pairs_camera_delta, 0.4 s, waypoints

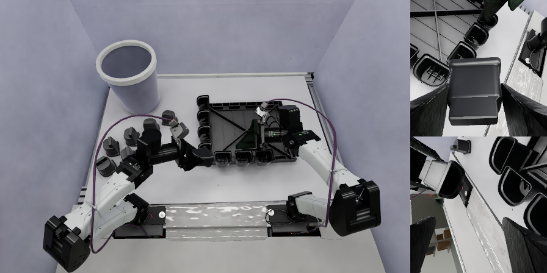R 137 36 844, -91 5 40, 41 14 90, 86. L -27 64 818, 89 -18 42, 45 55 -71, 63. Camera 960, -1 -49 -87

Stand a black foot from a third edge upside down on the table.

R: position x=+43 y=-3 z=+33 rotation rx=+24.0 ry=+13.0 rz=-25.7 grip=+1 | L: position x=-68 y=+38 z=+55 rotation rx=-11.9 ry=-33.0 rz=+9.2 grip=-41
